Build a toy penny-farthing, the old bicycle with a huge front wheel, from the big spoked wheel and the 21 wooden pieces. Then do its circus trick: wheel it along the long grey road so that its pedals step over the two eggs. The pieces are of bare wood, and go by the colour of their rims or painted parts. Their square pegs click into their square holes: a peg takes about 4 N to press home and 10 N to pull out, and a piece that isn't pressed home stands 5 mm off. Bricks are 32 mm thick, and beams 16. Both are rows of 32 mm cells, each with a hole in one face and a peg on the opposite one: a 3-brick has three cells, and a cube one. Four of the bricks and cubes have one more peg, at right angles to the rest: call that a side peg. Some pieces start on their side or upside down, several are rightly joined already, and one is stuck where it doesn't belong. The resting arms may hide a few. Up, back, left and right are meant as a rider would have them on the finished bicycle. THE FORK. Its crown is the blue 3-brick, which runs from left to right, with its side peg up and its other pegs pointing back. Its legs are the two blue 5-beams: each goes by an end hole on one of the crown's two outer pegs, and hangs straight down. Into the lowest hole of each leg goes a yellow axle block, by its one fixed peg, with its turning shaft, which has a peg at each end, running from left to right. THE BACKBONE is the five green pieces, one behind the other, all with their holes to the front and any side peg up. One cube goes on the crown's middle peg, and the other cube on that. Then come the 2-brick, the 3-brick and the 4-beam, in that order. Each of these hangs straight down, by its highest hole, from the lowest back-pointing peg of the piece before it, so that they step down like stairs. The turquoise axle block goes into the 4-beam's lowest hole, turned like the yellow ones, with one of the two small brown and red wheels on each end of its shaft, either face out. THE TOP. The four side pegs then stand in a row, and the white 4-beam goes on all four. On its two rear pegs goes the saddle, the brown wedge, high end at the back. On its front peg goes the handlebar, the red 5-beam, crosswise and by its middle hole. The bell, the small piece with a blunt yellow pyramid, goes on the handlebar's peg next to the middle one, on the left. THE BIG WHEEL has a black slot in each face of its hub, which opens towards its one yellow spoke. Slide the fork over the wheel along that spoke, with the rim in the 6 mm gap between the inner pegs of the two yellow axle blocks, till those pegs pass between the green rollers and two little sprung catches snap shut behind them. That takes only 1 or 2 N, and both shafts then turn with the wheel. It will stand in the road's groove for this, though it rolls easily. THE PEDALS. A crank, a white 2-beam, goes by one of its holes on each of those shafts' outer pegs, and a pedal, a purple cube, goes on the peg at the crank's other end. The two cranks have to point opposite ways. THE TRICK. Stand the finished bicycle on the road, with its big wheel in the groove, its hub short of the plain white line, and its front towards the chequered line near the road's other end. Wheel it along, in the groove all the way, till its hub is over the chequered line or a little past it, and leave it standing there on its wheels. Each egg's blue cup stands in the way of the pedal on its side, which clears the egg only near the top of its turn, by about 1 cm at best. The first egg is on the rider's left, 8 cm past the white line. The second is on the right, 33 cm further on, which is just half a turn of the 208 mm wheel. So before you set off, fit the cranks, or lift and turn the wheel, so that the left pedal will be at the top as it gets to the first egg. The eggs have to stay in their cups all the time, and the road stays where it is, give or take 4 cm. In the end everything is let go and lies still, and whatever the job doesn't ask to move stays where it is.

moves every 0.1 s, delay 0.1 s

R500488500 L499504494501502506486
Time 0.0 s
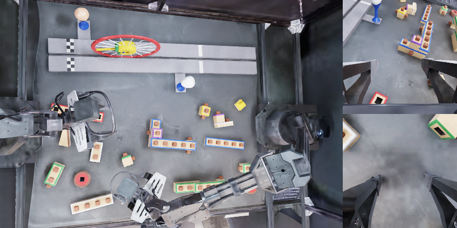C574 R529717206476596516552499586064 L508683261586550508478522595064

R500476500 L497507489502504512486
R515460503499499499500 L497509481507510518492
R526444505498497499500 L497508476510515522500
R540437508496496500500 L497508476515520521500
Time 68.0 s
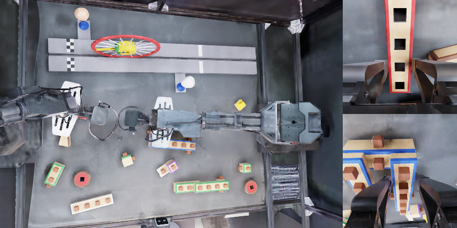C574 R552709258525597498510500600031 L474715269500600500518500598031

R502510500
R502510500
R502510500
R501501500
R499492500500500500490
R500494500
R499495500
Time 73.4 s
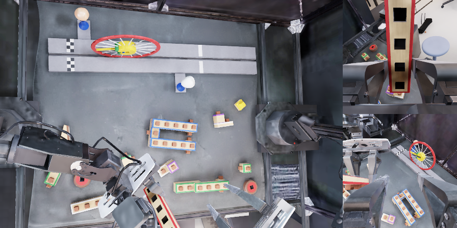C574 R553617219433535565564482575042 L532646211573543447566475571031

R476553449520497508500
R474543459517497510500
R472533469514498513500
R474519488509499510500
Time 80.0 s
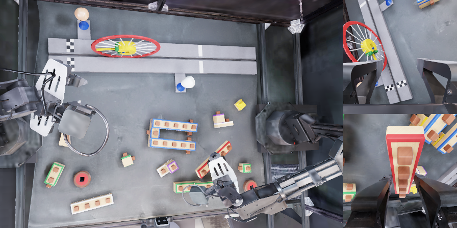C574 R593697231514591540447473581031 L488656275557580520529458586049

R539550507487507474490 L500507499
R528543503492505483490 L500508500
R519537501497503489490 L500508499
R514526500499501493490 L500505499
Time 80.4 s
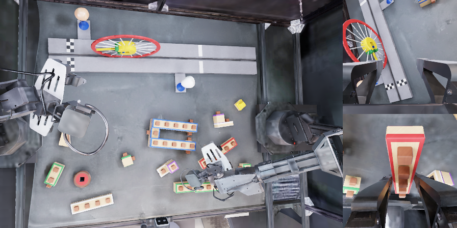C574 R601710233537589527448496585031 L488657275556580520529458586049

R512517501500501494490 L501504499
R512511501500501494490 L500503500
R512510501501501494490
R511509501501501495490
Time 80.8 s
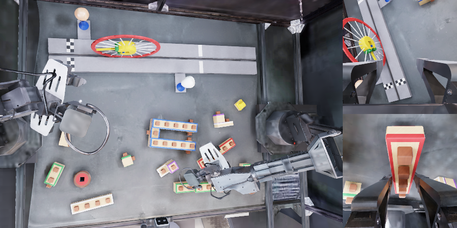C574 R602713233538589526448497586031 L488658275555581520529459586049

R512509502501501495490
R509507501500500496490
R506505501
R503503500
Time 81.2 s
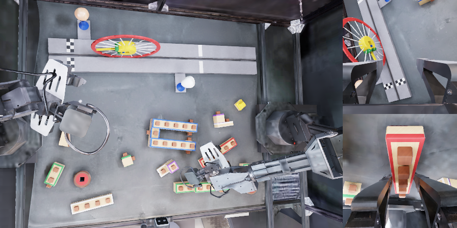C574 R604715233542587526449499586031 L488658275555581520529459586049

hold
hold
R501500501500500500514 L505506488495500501500
R500499501500500500513 L509512475490500503500
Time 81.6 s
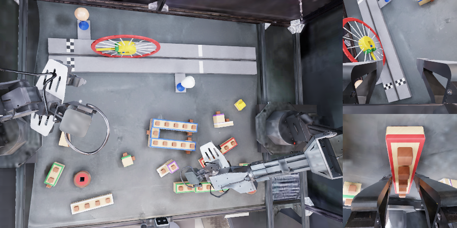C574 R604715233542587526449499586031 L488658275555581520529459586049

R500500500500500500511 L516522457485499507500
L519528445482497510500
R494490497 L518531438482496514500
R489480494 L516531436484494515500
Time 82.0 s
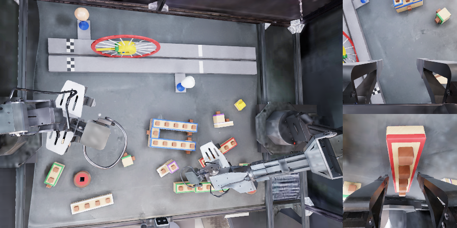C574 R605715234543587526448499586042 L494667259547588504528481594049

R492472512497498502508 L510528435487492515500
R497469531494495504508 L505527433490491514500
R508475550493495506505 L499526433493490514500
R518484559493495507500 L495526433495490514500
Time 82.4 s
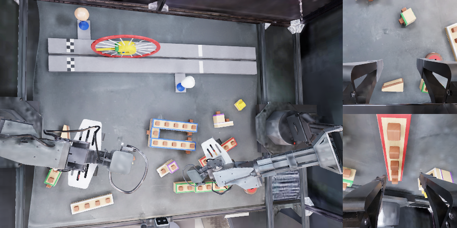C574 R604707239541588524445503583049 L497680236527596493517502598049

R526490560493495509500 L490527434498489513500
R531492558494496510500 L487528435500488513500
R533494553496497511500 L483530439502487511500
R535496549498498511500 L481531442504486510500
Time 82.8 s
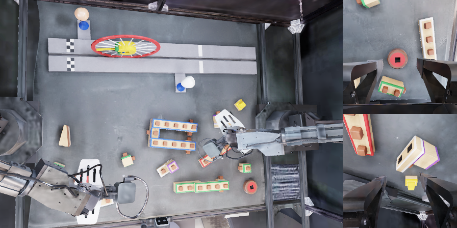C574 R613704260532593518439506579050 L492692212510599493499507600049

R533499540500499510500 L482529451504488507500
R530502533501500509500 L484526459504490505500
R520509521501500506500 L492521474502493502500
R512515512500500503500 L498518485501497500500
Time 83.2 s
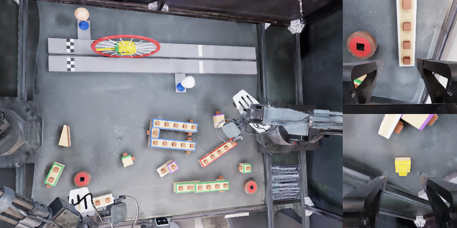C574 R624704274521596516437501578050 L485704196499600500483500599049

R504512505 L502509494
R501506502 L503500496
R501503501 L503496498
R501502501 L503495499
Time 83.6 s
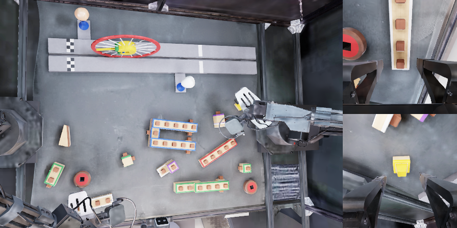C574 R626706276519597516437499578050 L485709193498600501481499598049

R501501501 L503494499
R501501501 L503494499
L502494499
L502494498
L502495498
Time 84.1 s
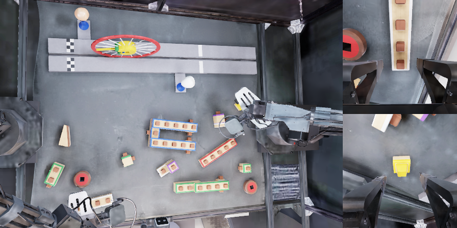C574 R626707276519597516437499578050 L485709193499600501481498598049

L501497499
hold
hold
hold
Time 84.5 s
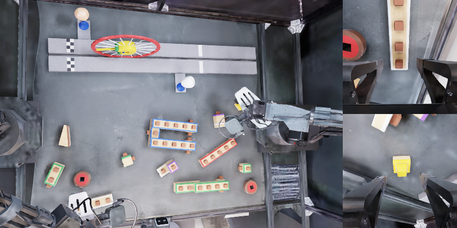C574 R626707276520597516437500578050 L485708193500600500481500598049

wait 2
R502510502 L500510500
R504520503501499500500 L499521500
R505524503 L498527502
R505524502 L497530504
R503515501 L496521504
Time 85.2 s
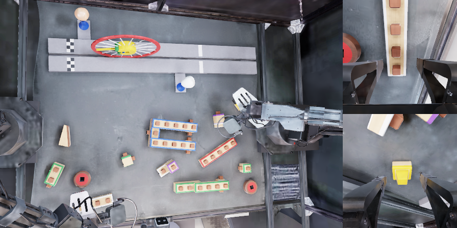C574 R627713277519597517436499577050 L486713192501600499481501598049

R502507501 L496513504
R501502500 L496508504
L496507505
R501500500500501500460 L496507505501499502460
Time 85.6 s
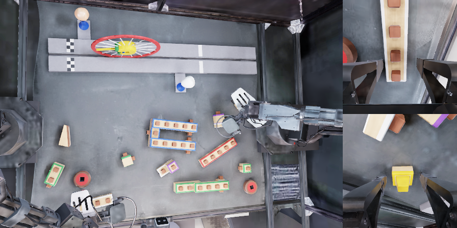C574 R627716277519597517436499576050 L486715192501600499481501598049

R501500500500501500460 L496507505501499502460
R501500500500501500464 L497505503501500501464
R501500500500500500471 L498504503501500501470
R500500500500500500471 L498504503501500501470
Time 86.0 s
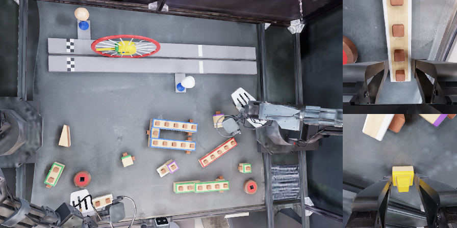C574 R628716278519597517436499577030 L486716192501600499481501598031

R500499500500500500471 L498504503501500501470
L498504503
L498504503
L498504503
L498504503
L498504503
L498504503
L498504503
L498504503
L498504502
L498504502
L498504502
L498504502
L498504502
L498504502
L499503502
L498504502
R500488499 L498504502
R498475499 L498504502
R484469483500501501490 L498504502
R469469466499502502490 L498504502
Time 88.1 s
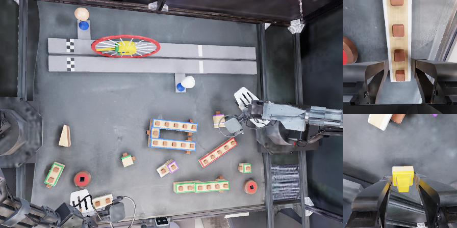C574 R628711277520596517437499578030 L486716192501600499481501598031

R461477448499503502490 L498504502
R461485439499504501490 L498504502
R467490435499505500490 L498504502
R472492433499505499490 L498504502
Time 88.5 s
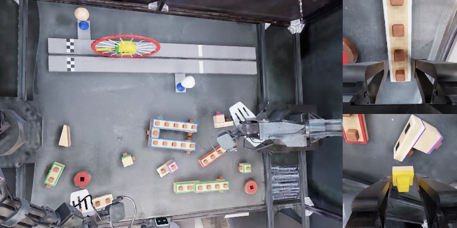C574 R618704263520597516442498581030 L486716192501600499481501598031

R480496439499505499490 L498504502
R485501446499504500490 L498504502
R491510466 L498504502
R494517481 L498504502
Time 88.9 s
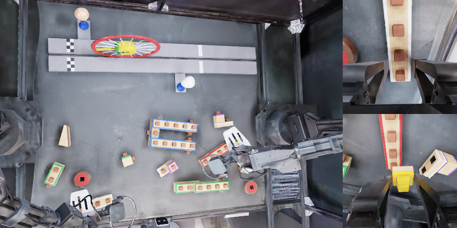C574 R612703241522596515448499585030 L486716192501600499481501598031

R496513491 L498504502
R497506495 L498504502
R499502496 L498504502
R500501496 L498504502
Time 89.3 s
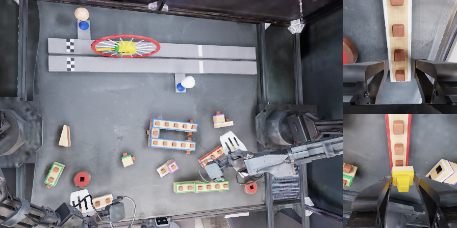C574 R611707239522597514449499586030 L486716192501600499481501598031

R500501496 L498504502
R500501496 L498504502
R500501497 L498504502
L498504502
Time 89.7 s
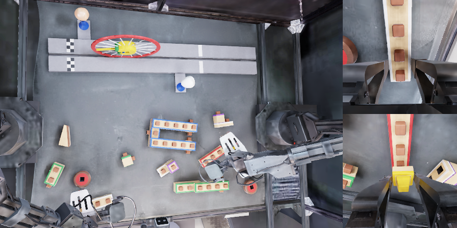C574 R611707238522597514448499586030 L486716192501600499481501598031

L498504502
L498504502
L498504502
L498504502
L498504502
R499502499 L498504502
R499504498499501499490 L498504502
R499503498 L498504502
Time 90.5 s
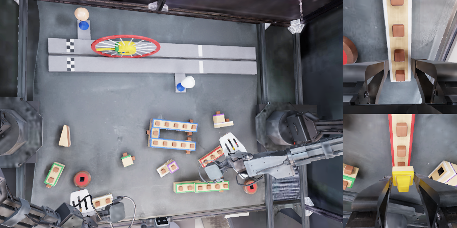C574 R611707237522597514448499586030 L486716192501600499481501598031

R499502499 L498504502
L498504502
R498499500 L498504502
R498501500 L498504502
